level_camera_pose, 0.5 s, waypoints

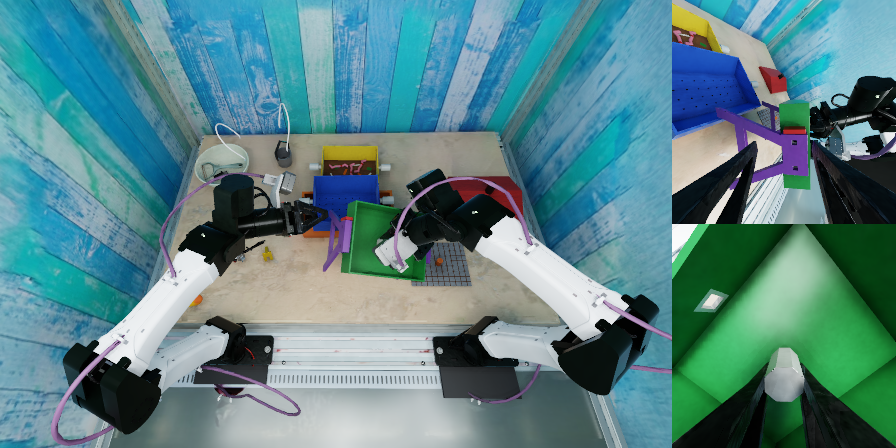R 106 645 320, -53 83 19, -57 -51 64, 26. L -54 577 351, 89 33 33, 44 -80 -41, 57. Camera 852, -2 87 49, 100 2 0
R526661330447583519443449564026 L487644338589533533544420459057

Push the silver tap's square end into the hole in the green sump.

R520653318463593506437470571000 L475657335572560535567427488057
